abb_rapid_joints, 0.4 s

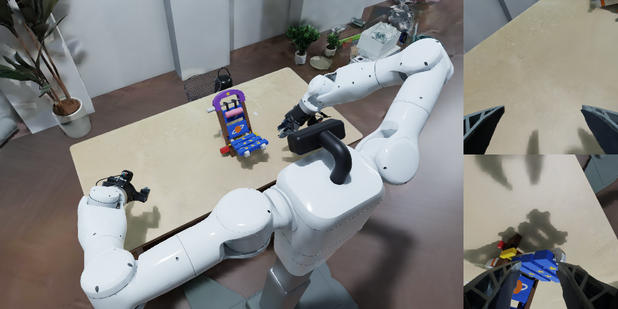R joints 47 -40 -75 -110 -87 -17 -20, 414 -181 162, 23 44 -87, -81 58 8, 36. L joints 7 6 18 -96 -54 4 -30, 431 402 145, 63 -39 -67, -65 -73 -19, 78. Camera -277 364 1099, 56 -27 -78, -43 -90 0
T_ROB_R: MoveAbsJ [46.6,-39.9,-75.1,-109.9,-87.2,-16.8,-20.1], vmax, fine, tool0;
T_ROB_R: g_MoveTo 35.5;
T_ROB_L: MoveAbsJ [7.0,5.6,17.9,-96.0,-54.2,4.5,-30.0], vmax, fine, tool0;
T_ROB_L: g_MoveTo 78.1;

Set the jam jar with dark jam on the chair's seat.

T_ROB_R: g_MoveTo 35.9;
T_ROB_L: MoveAbsJ [23.0,4.2,8.4,-75.4,-65.1,-1.3,-42.2], vmax, fine, tool0;
T_ROB_L: g_MoveTo 78.5;
